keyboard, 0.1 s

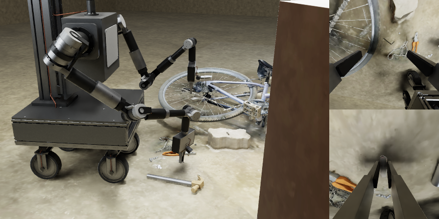R 89 917 1724, -8 100 5, -57 0 -82, 12. L 164 646 2130, 1 100 2, -12 3 -99, 82. Camera 970, 0 34 94, 100 0 0

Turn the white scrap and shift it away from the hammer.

R> d3 e6 x2
